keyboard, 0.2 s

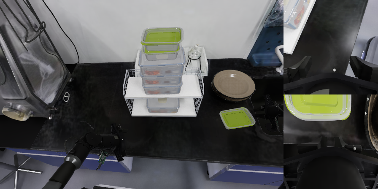R 533 777 413, -27 86 43, -6 -46 88, 14. L -162 692 260, 50 81 30, 25 20 -95, 85. Camera 813, -10 79 61, 99 13 0

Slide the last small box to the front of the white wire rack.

R> d1 r1 w1 x1
